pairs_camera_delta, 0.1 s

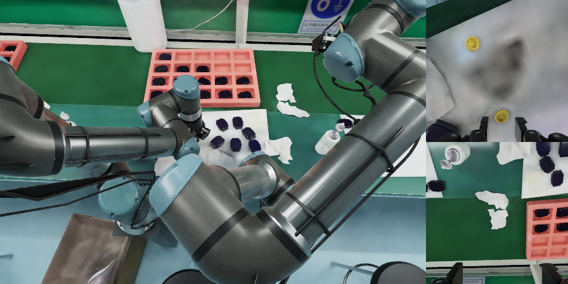R 332 -245 698, 3 -3 100, -100 -7 3, 88. L -75 -18 1001, 0 47 89, -92 -36 19, 33. Camera 930, 0 -47 -88

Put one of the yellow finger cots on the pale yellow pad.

L: position x=-1 y=+15 z=+29 grip=+1
